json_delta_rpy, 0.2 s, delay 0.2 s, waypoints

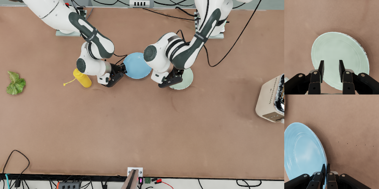R 368 -87 26, -29 53 -80, 39 -70 -60, 6. L 445 231 126, -10 48 -87, 15 -86 -49, 32. Camera 868 33 1051, -32 0 -95, -1 100 0

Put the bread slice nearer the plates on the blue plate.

{"right": {"position": {"x": 0.0, "y": 0.0, "z": 56.0}, "rotation": {"roll": -0.3, "pitch": 0.0, "yaw": -0.1}, "grip": 0.00}, "left": {"position": {"x": 8.8, "y": 80.1, "z": 20.0}, "rotation": {"roll": -4.0, "pitch": 0.1, "yaw": -6.5}}}
